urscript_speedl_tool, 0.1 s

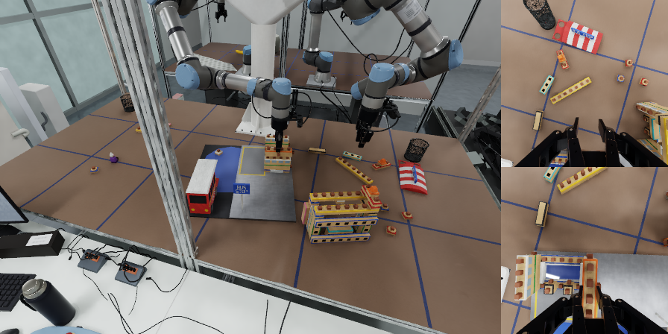R 130 693 1009, 1 100 0, -6 0 -100, 31. L 472 613 937, 0 100 0, -6 0 -100, 46. Camera 842, 0 62 78, 100 0 0

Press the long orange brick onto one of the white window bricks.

speedl(in_tool([0.000, 0.000, 0.000, 0.00, 0.00, 0.00]), a=5) # right
rq_move(255) # right
speedl(in_tool([0.000, 0.000, 0.000, 0.00, 0.00, 0.00]), a=5) # left
rq_move(124) # left
